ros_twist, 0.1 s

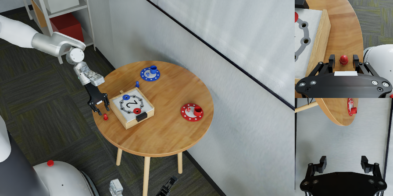R 456 -399 117, 86 35 -38, 38 9 92, 65. L 411 50 63, 11 -63 -77, -98 -18 0, 33. Camera 223 -614 911, 35 56 -75, 86 -51 2

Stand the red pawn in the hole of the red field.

right_twist: {linear: {x: 0.005, y: -0.002, z: 0.000}, angular: {x: 0.00, y: 0.00, z: 0.00}}
right_gripper: {position: 0.066}
left_twist: {linear: {x: 0.000, y: 0.000, z: 0.000}, angular: {x: 0.00, y: 0.00, z: 0.00}}
left_gripper: {position: 0.034}
